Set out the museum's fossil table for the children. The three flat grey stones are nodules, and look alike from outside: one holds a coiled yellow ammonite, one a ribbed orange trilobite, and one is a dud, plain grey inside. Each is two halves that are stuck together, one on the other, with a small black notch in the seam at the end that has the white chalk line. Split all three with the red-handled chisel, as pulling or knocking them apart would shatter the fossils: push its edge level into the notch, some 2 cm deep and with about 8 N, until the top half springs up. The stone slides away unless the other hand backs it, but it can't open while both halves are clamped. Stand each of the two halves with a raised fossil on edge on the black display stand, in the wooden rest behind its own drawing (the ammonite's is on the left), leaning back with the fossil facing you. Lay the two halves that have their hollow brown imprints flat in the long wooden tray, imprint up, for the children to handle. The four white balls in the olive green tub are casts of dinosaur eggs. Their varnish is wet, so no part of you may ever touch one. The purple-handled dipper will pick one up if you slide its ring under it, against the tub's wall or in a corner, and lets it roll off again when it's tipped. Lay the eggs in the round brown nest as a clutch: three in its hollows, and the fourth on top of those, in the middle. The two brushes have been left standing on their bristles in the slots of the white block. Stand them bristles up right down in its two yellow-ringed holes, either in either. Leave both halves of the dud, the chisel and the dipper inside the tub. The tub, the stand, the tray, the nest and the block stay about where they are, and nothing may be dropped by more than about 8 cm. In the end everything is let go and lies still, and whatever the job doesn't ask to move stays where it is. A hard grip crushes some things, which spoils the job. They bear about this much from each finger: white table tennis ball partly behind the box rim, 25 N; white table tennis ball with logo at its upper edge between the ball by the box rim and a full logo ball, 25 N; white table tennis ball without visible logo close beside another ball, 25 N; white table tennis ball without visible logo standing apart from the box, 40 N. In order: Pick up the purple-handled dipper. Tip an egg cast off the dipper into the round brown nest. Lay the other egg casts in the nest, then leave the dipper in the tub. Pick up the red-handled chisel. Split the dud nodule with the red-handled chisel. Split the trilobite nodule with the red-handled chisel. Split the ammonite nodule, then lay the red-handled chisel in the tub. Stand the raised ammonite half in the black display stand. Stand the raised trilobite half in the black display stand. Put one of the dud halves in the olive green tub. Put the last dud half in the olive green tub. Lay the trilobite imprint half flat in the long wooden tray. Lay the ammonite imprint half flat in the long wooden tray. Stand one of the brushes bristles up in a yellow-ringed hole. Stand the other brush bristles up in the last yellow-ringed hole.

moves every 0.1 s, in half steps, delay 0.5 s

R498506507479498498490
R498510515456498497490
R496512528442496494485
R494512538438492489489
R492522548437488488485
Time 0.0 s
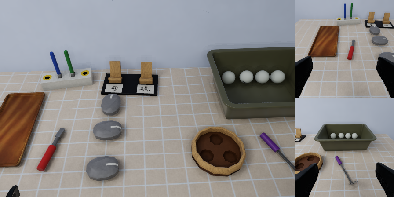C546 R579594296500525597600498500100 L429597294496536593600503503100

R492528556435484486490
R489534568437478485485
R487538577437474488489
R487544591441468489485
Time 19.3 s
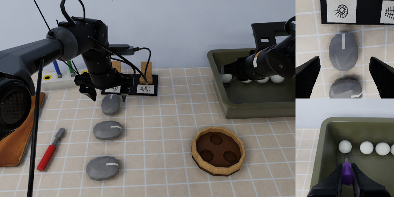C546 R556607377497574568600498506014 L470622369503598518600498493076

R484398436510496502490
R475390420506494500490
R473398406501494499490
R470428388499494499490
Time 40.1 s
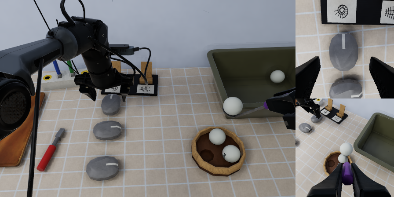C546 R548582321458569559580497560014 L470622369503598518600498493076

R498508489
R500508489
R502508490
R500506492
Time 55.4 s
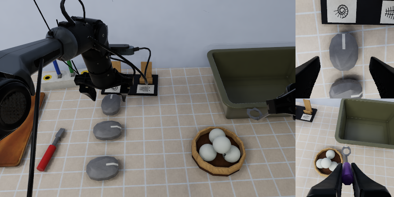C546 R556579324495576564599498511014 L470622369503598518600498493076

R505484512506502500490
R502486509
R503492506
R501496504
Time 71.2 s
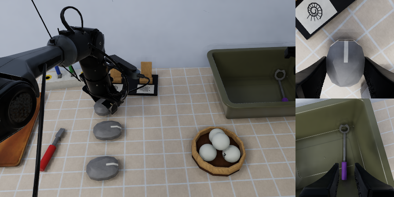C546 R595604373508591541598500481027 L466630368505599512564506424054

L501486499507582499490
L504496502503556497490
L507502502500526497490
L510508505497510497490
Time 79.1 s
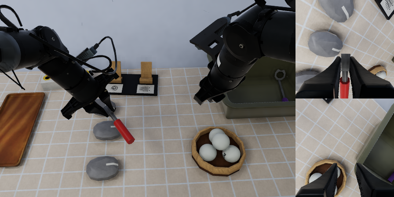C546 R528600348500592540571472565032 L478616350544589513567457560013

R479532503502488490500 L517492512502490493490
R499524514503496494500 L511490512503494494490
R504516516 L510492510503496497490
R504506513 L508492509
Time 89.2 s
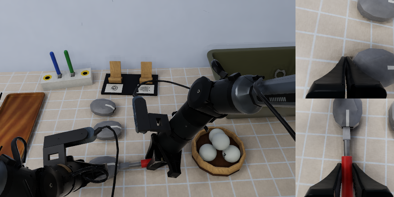C546 R496630324452588493487500599018 L458633322506580559598484512000

R461496487 L512514489492502500500
R462496483 L513514488492502500500
R474498486 L513514488492504500500
R483500491 L513514488492504500500
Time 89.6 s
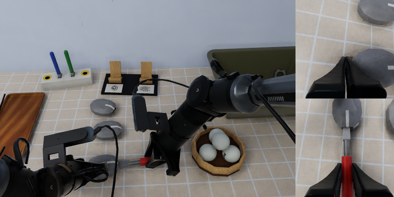C546 R495630325452587494487499599018 L458633322505580560598484513000

R483500491 L513514488490504498500
R483500488 L513514488490504498500
R483500488 L513512491493504498500
R483500488 L512512489493502498500
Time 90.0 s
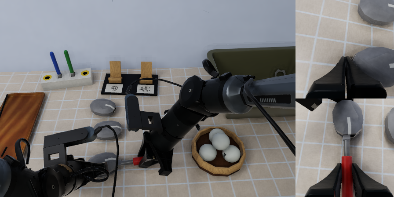C546 R491630325451587494487499599018 L458633323504579561598485513000

R495498491 L503502489493502498500
R505498493 L498492489493502498500
R503498492 L499494487492502500500
R503498492 L499494490493502498500
R505500493 L500496494
R507500493 L501496499
R509500495 L501496499
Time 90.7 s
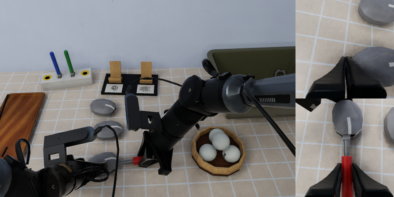C546 R491630325451587494488500599018 L458633322504580560598485513000

R509502495 L501496499
R509502495 L503494500
R506500495 L501496501
R504500496
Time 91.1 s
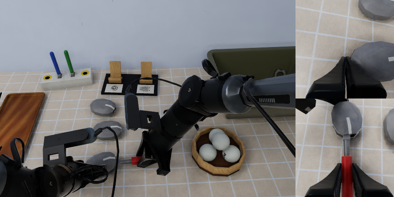C546 R490629325450586494488500599018 L458633321504582558598486512000

L500496503
L500496503
L500496503
L500496503
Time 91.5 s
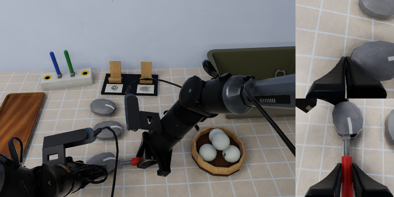C546 R491629324450586493488501599018 L458633320505583556598485513000

R521500505 L493482501
R542502507501500501490 L485468498
R555502509 L482454498501500499500
R556500513500502503490 L482448495500498497500
R545498513 L486454502498498489500
R534498510 L488462511497500479500
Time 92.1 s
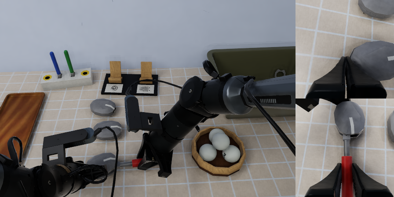C546 R491629323450586492487501599018 L458632320506582556598484512000

R523488536500504503490 L493478528490500477500
R515478563503508503490 L500488541485502478500
R508480594503510503490 L505498555479508486500
R507494611500510500490 L505510561473510495500
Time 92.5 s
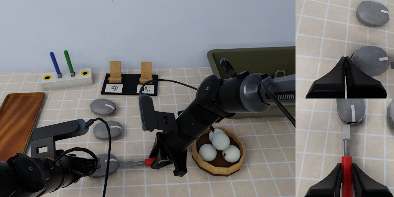C546 R500629324449586492486501599018 L456623320508581557598482512000

R507518608497510497490 L503520568469512507500
R509536601495508494490 L503526574468514513500
R499534566496506496490 L504528572474512519500
R490526536496504496490 L507532567478510520500
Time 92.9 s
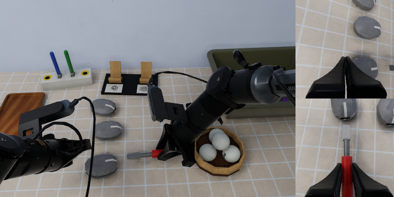C546 R502625332447584495488499599018 L455619328519582554594470513000

R485516514 L505528547485506516500
R483508508 L507524531490504512500
R486506505 L507518513493502507500
R488508505 L506514503
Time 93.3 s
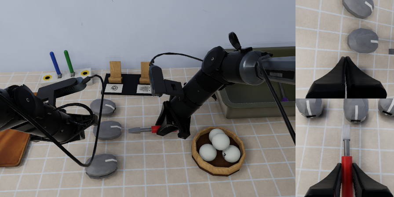C546 R502628348447585495491500600018 L457621341519590539597476509000

R493508504 L504510499
R497508506 L504510499
R498508507 L504508499
R498508507 L504510499
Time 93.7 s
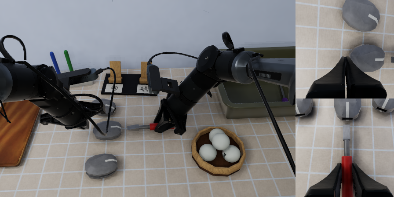C546 R500629349448585495492501600018 L457624348513593533598484507000

R500508506 L503508497
R498506504 L501504499
R500504503
hold
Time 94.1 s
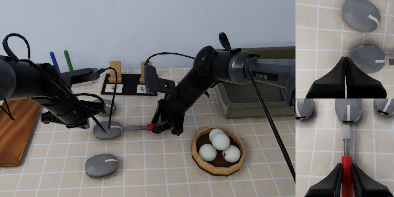C546 R499629349448585495491501600018 L457624348512594533598484508000

hold
hold
R496498501501502499490 L501520501501502499500
R493496501502504496490 L504542502501504499500
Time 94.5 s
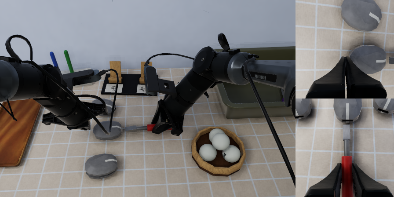C546 R499630349448586494492502600018 L458625348512594532599485507000

R492496500500504494490 L506544503
R492494500500504494490 L506536500
R490496501 L506522500
R489498500 L503514500
R490498501 L501508499
R493500501 L501506499
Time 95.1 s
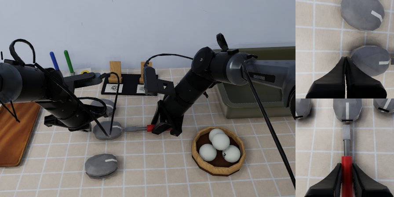C546 R499631349450586495493502600018 L458630348513594531599485506000

R493500501 L501504499
R494500500 L500504497
R496500501
hold
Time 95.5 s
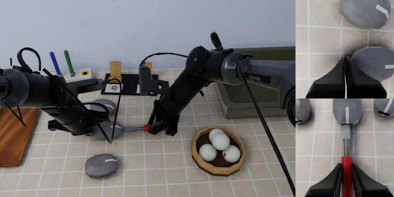C546 R497630349451587495494502600018 L458632348513594532599485505000

hold
hold
hold
hold
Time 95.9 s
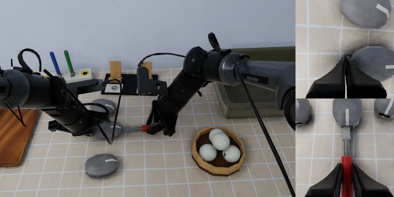C546 R496630349452587495494502600018 L459633348513594532599485505000

L499510501
L499520501
R492498500 L500518500
R483498499 L501516499
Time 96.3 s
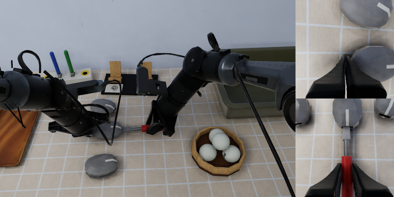C546 R496630349452587495494502600018 L459633348513594532599484506000

R476498498 L502516496
R472496496 L503516494
R468496492 L503516494
R464496487 L505516493
R460496486 L507516493
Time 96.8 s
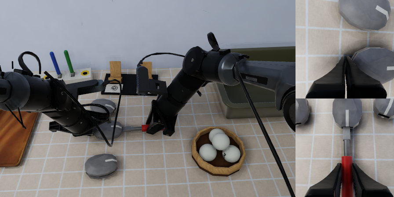C546 R496630349452588496494502600018 L459633349514593534599484505000

R458496484 L509516492494502503500
R460496483497500506490 L510514490494502503500
R464496482497500506490 L512514492496504501500
R472498485 L510514490494504500500
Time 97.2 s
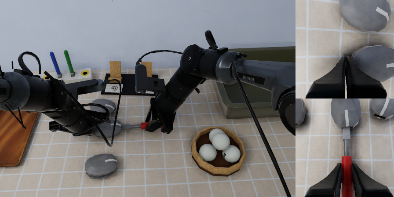C546 R495630351453588496495501600018 L458633349513593535599484505000

R479500489 L510514490494504500500
R479500489 L510514490494502500500
R479500489 L510514490494500500500
R489498491 L502504490494500500500
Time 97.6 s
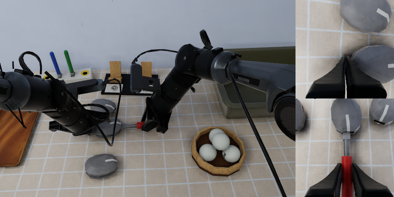C546 R492629350453588496495502600018 L459633349513593535599484506000

R500498494 L493492490
R500498494 L495494491
R499498493 L496494493
R500498494 L496494493
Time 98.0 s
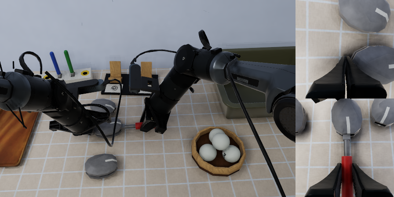C546 R492629350453588496495502600018 L459633349513593535599484505000

R502498496 L497494494
R502498496 L497494494
R502498496 L497494494
R502498496 L497494494
L497494497
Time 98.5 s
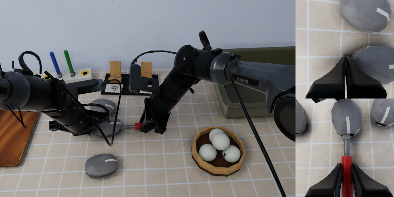C546 R492629350452588496496503600018 L458633349513593534599484505000

L499496501
L498496504
L498496504
L498496504
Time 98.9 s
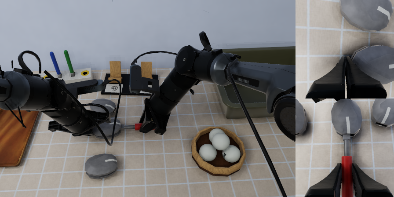C546 R491630349451587495496503600018 L458633348513594533599484505000

L498496504
L500496503
L500496503
L500498503
